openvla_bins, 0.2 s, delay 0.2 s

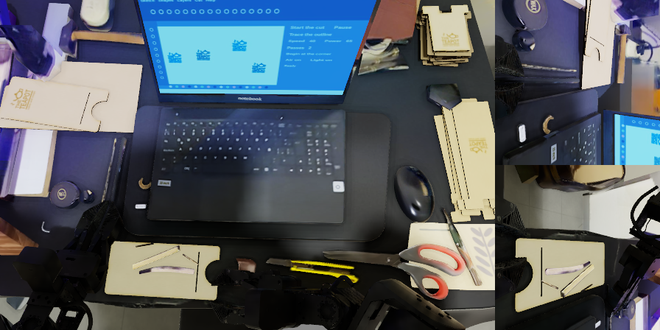R -56 234 670, -76 13 63, 5 -96 27, 27. L -272 83 724, 12 -70 71, 99 8 -8, 9. Camera 716, -6 -27 -96

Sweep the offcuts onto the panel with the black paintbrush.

129 127 123 128 128 128 107 128 127 122 128 128 128 60
